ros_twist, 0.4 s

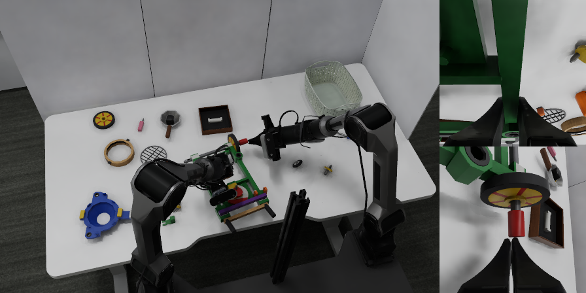R 383 -55 66, 44 68 -59, 73 12 67, 0. L 269 123 79, 43 13 -89, -21 98 3, 12. Camera -433 230 1231, 57 -12 -81, -21 -98 0

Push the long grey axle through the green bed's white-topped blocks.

right_twist: {linear: {x: -0.006, y: 0.033, z: 0.000}, angular: {x: -0.01, y: 0.00, z: 0.00}}
right_gripper: {position: 0.000}
left_twist: {linear: {x: 0.001, y: 0.001, z: 0.000}, angular: {x: 0.00, y: 0.00, z: 0.00}}
left_gripper: {position: 0.000}
